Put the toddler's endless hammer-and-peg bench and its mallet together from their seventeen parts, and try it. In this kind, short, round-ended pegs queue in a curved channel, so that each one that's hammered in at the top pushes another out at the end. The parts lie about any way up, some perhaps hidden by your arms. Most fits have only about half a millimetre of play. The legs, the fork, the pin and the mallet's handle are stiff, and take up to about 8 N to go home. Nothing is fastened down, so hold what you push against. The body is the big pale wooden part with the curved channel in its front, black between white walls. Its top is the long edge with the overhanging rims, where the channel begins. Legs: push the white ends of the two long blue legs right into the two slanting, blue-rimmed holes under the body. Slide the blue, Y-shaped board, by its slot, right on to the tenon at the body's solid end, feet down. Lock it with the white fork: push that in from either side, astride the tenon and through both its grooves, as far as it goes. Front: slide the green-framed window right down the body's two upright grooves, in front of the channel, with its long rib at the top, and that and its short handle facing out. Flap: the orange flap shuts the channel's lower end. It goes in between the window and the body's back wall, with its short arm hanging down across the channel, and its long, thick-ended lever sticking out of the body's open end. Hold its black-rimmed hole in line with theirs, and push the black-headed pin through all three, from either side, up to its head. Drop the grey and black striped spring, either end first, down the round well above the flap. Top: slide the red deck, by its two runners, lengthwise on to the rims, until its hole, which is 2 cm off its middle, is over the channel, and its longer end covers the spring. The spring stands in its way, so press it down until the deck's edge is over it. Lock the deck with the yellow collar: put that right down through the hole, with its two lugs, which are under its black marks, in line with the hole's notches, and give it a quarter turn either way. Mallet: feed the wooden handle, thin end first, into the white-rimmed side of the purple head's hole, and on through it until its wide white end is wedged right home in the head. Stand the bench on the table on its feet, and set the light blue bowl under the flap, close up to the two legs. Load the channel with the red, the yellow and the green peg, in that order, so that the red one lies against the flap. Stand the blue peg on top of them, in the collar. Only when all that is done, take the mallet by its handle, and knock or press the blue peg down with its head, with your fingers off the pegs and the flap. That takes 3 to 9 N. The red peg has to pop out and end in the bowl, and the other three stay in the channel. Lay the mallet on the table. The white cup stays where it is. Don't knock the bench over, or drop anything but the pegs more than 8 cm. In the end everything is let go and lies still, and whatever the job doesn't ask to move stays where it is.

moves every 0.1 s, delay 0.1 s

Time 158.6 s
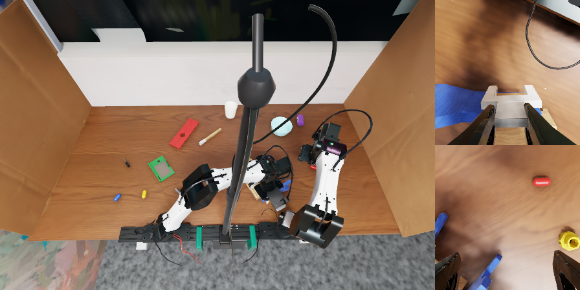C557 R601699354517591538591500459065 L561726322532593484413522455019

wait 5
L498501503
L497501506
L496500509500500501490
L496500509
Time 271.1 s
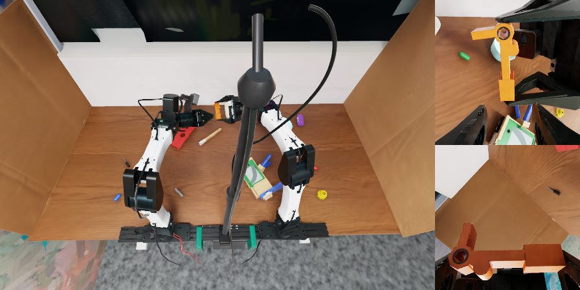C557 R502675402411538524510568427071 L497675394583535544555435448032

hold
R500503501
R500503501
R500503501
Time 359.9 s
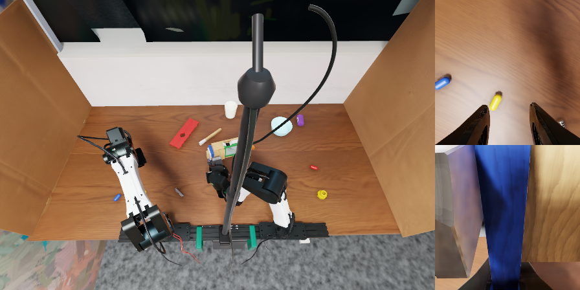C557 R496735372472529591596502529012 L417700351482592536588499547028

R498497501
R498497501
R498497500
R498497500
R498498500
R498498500
R499498500
R499498500
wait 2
R500501501503500499490
R500504503506500499490
R503509504507501498490
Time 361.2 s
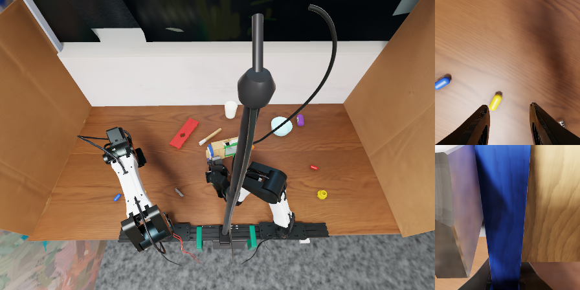C557 R495733373470525592595505530012 L417700351482592536588499547028

R507515505506502495490
R508513504506502494490
R507511503506502494490
R507508503504502494490
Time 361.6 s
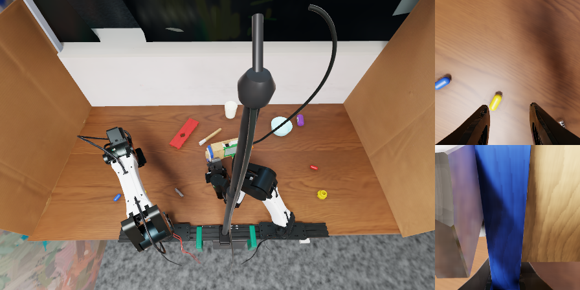C557 R495736374470518594595502530012 L417700351482592536588499547028

R507507502502502495490
R505504502501501497490
R505503502
R505504502
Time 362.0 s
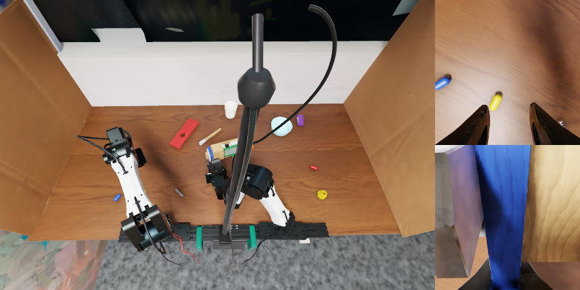C557 R495737374471517594595499530012 L417700351482592536588499547028

R505504501
R504503501
R503502500
R503502500
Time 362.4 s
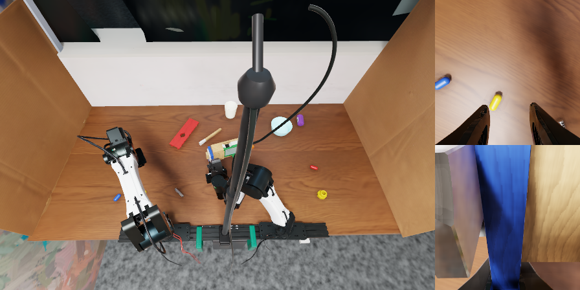C557 R496737374471517594596498529012 L417700351482592536588499547028

R502502500
R502502499
R502502499
R501501499
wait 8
R501501499500500500516
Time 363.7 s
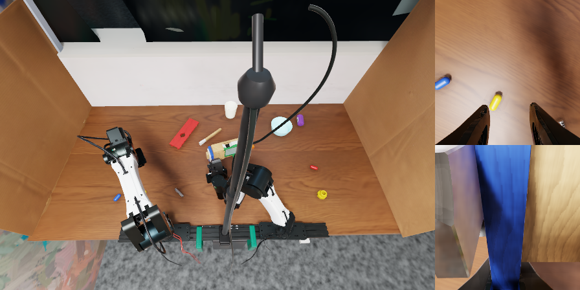C557 R496738374472517594596498529012 L417700351482592536588499547028

R501501500500500500516
R500501499499500500513
R499504499
R499503499
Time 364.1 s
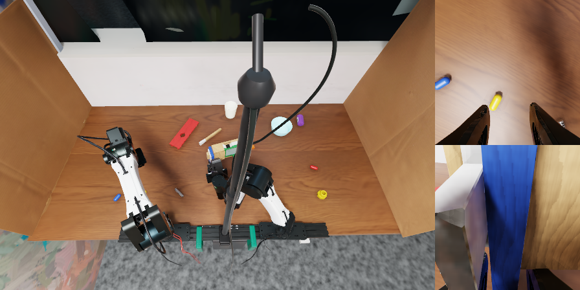C557 R497737374473517595596495528027 L417700351482592536588499547028

R498501499
R502494489499500504500 L510511503497498492509
R506487480500502505500 L519522507493495485509
R510483472500503504500 L529534507487493479505
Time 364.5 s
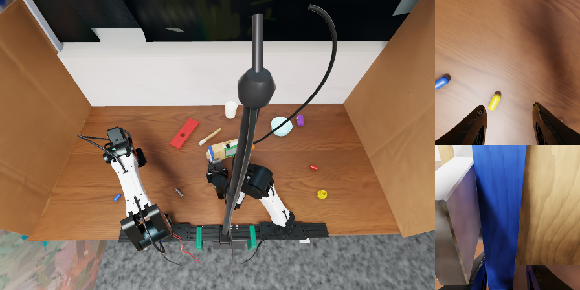C557 R498736373474516595596497527027 L419703352486594532588497547036

R509483467499502504500 L535539505483491476500
R509483463498501502500 L538538501480490476500
R510484461497500501500 L540537498478488476500
R508489467494498497500 L541534495476487479500
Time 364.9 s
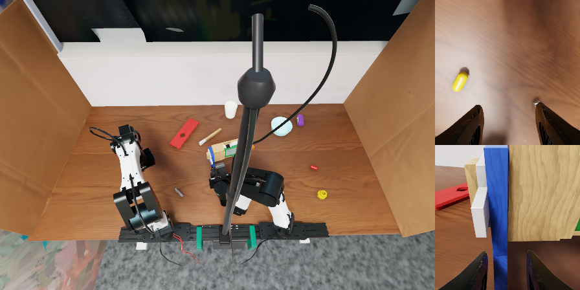C557 R501729361473518595596498527027 L430716353508599509583488555037

R508494475491497494500 L541533491475487480500
R511498484490498493500 L540530488474487483500
R512500488489498493500 L539528486473487485500
R515502489488498492500 L536526484474488488500
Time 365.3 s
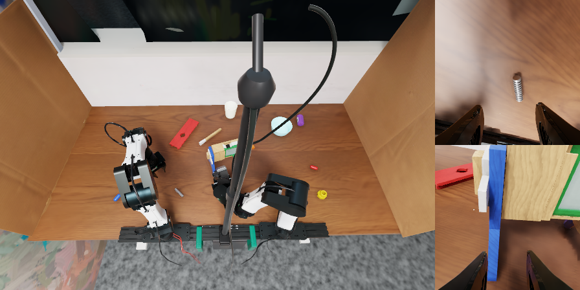C557 R506728355476532592595487529027 L442728350527595482575491565037

R516502489487499493500 L532524484476490491500
R517498488487499494500 L524525483484494494500
R518496488487500495500 L519528481490497497500
R521492492486501496500 L512521483494498498500
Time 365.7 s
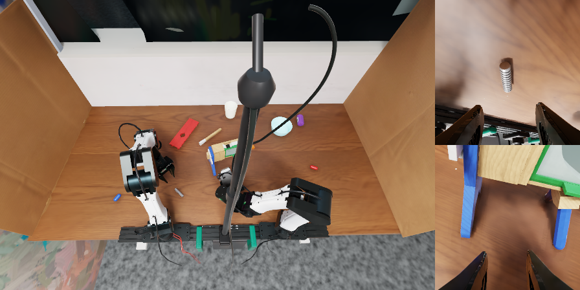C557 R517731350484550585591474533027 L450736348534589468572498570037

R524491495485502495500 L508511485494498498500
R533487507483507496500 L504505489495498498500
R539484517481510497500 L504504491496498499500
R541480527483513501500 L504504491496498499500
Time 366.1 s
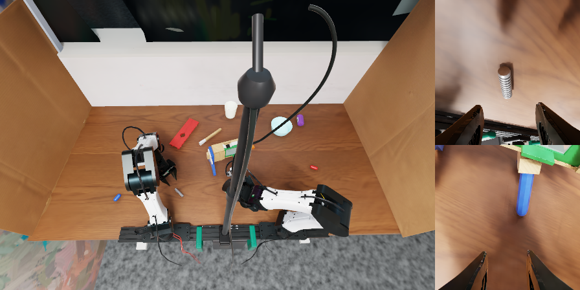C557 R533729351501567574590468528027 L451738346534588467572498570037

R539479532485513504500 L503504491496498499500
R541478530486513506500 L503503492497499499500
R544477527486513507500 L502502495
R547475521488512509500 L501501498
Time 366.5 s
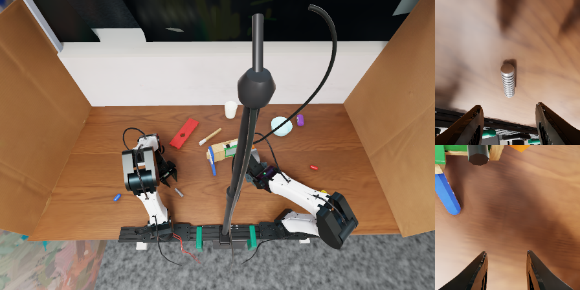C557 R553723360515579560596474510027 L452739344535587465571500571037

R548474517490512510500
R550473510491512511500
R550471506493512513500
R550469500495512514500
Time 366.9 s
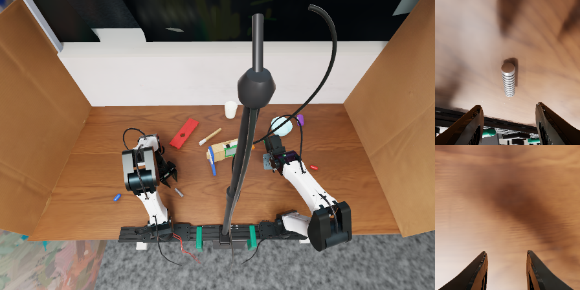C557 R575714363520587546598483489027 L452739344535587465571500571037

R549469495497512514500
R543470491499511513500
R539471490501511512500
R533475489502511510500
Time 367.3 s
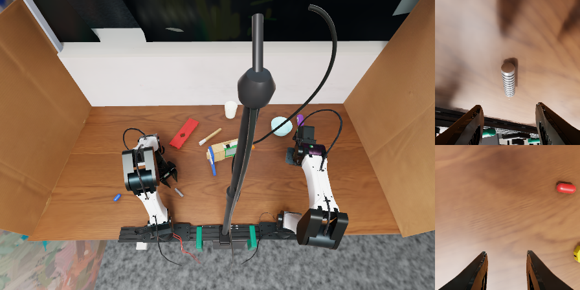C557 R594705357519591537594493468027 L452739344535587465571500571037

R530477490502511508500
R517485496502505505500
R506491504502500503500
R498497507501497503500
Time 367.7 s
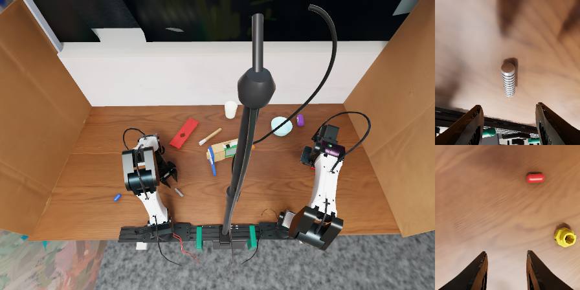C557 R602700353520591536590498457027 L452739344535587465571500571037

R498497507501497502500
R498497506500498502500
R499497506
R499498505
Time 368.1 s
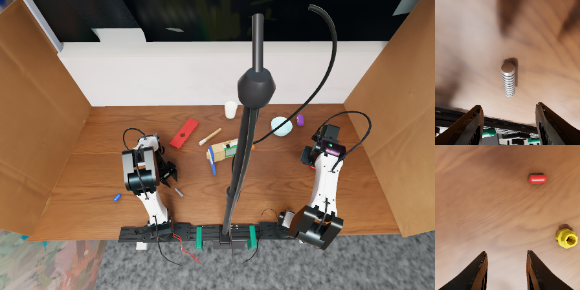C557 R602700353518591537591499458027 L452739344535587465571500571037

R499499503
hold
hold
hold
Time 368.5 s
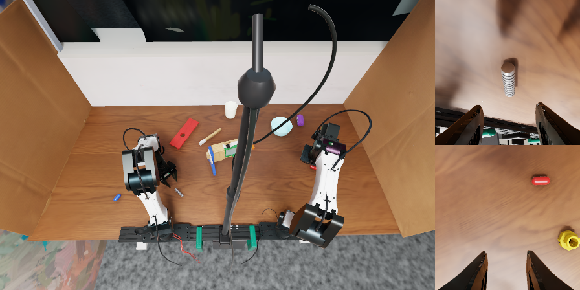C557 R602699354517591537591500459027 L452739344535587465571500571037

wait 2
L502509496499499500500
L505517493499498500500
L507521490498497500500
L508521490498497499500
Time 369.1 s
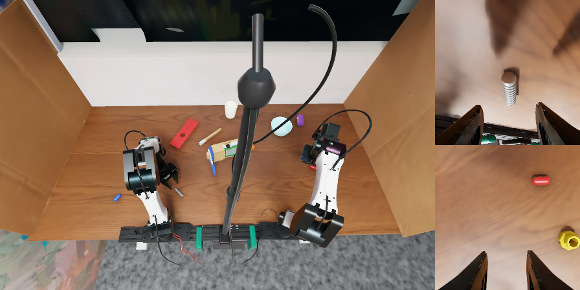C557 R602700354517591537591500459027 L453744342535587465571500571037

L507518492499497499500
L507516493
L505509496
L503503498
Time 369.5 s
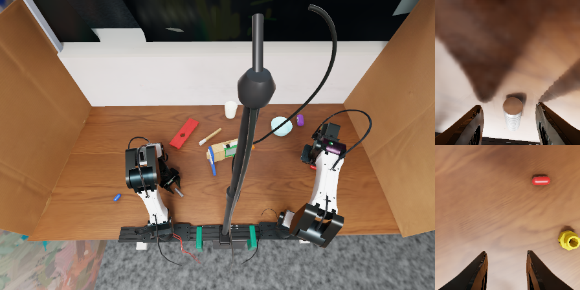C557 R602700354517591537591500459027 L455750340536586465570499572037

L502501498
L501501498
L501502499
L501502499
L500501498
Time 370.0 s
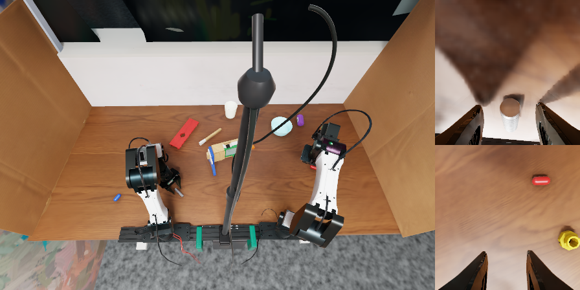C557 R602700354517591537591500459027 L455750340537586465569499572037

L500501498
L500501498
L500501498
L500501498499500501463
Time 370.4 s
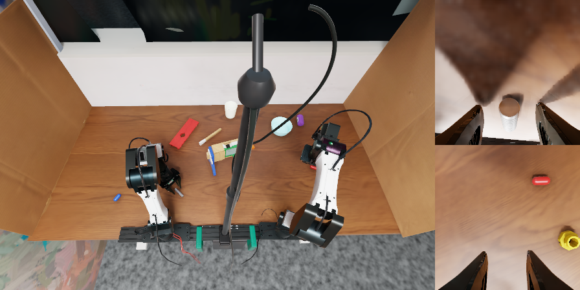C557 R602700354517591537591500459027 L455750340538586466569499573037

L499501498499500501463
L497501499499501502486
L497501499499501502488
L497501499499501502488
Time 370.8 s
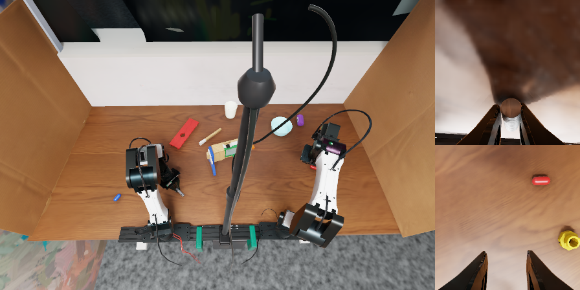C557 R602700354517591537591500459027 L456750340539586466568499573012

L497501499499501502488
L497501499
L497501499
L497501499
L497501499
L497501499
L497501499
L497501499
L497501499
L497501499
L497501500
L497501499
L497501499
L497501499
R487502510505505511500 L497486500500502501490
R473504519509511521500 L498471500501503500490
R461505527511515530500 L502466522512510499490
R453507530510516536500 L507466550526517498490
R447509529507515539500 L513466566534523497490
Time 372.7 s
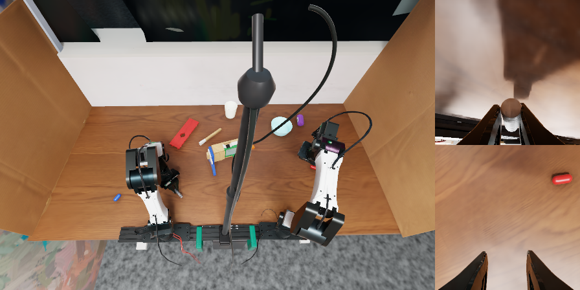C557 R595700361503589545583523449027 L456744342533587464574500567012

R443510526504514541500 L518467568536526497490
R441510520500513542500 L522465570538527496490
R440511515496512543500 L526460569538527497490
R440509511493510543500 L531453567537527497490
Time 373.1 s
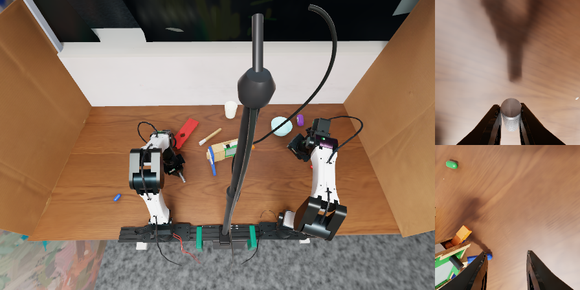C557 R580700370477582552562553442027 L461739361526595485589483543012

R440508508490509543500 L535448565537528497490
R442506504488507541500 L539443562538528497490
R443505501486506540500 L542438559538528497490
R448504497485504536500 L547432553538528497490
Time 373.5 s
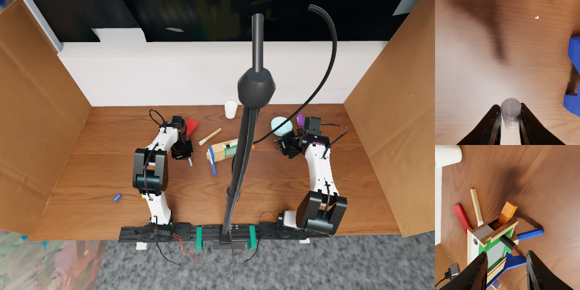C557 R564700375452572550533568434027 L473730380525596511596474510012

R453505494484502532500 L550426550538528497490
R462507493487499524500 L555422542538528496490
R469509493490497517500 L558419537539528496490
R478510493493497511500 L562417527538529495490
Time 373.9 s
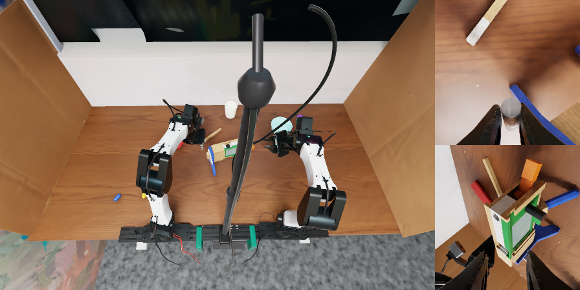C557 R553699375436563545515567427027 L490716395533588535594475475012

R485510492494497507500 L565414519538529494490
R490510493495498504500 L570416508537530492490
R491510493496498503500 L574418498537530491490
R492510493496498503500 L577433482533531489490
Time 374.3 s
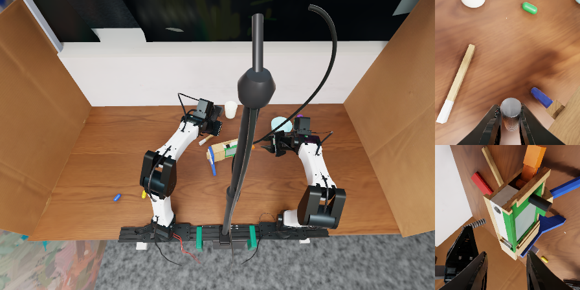C557 R551699375434561544513566426027 L512701401548571551581486443012

R492510493497498502500 L578446469529533487490
R494507495498498502500 L567468457522531488490
R496504497 L557486452517528490490
R498501499 L536501462511520493490
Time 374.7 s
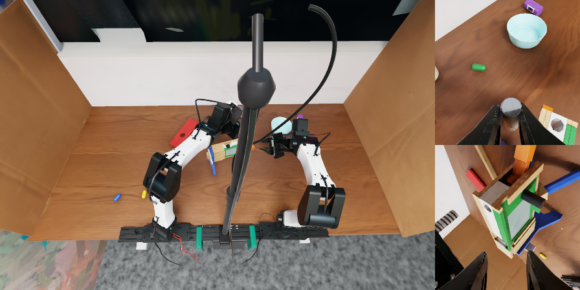C557 R550701373432561541513564425027 L536696393569552550561496421012

L520507473508513495490
L508498484505508496490
L503489490504506497490
L502485491503506498490
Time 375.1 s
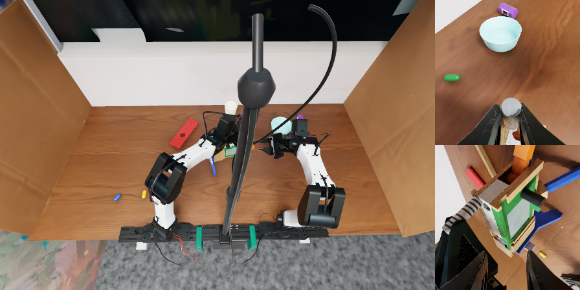C557 R549701373432561541513564425027 L541701389574548547555497417012

L502485491503506498490
L502485491503506497490
L502485491503506497490
L502485492503505497490
L501487494503504498490
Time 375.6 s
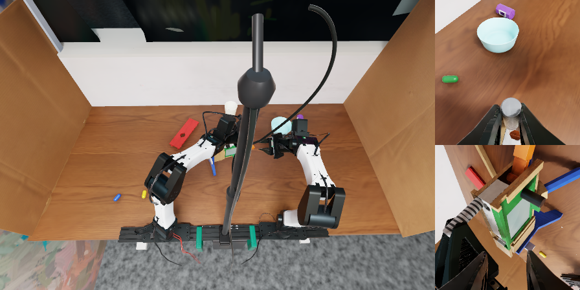C557 R549701373432561541513564425027 L541699387576547546553498415012

L501491497502502499490
L500493500
L500493501
L499493501
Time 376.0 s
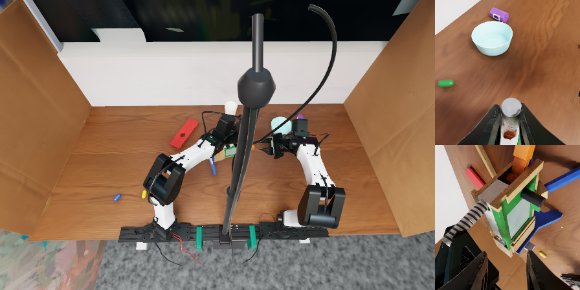C557 R549701373432561541513564425027 L542699386577546544550498414012

L499494501
L500496502
L500498502
L500499502
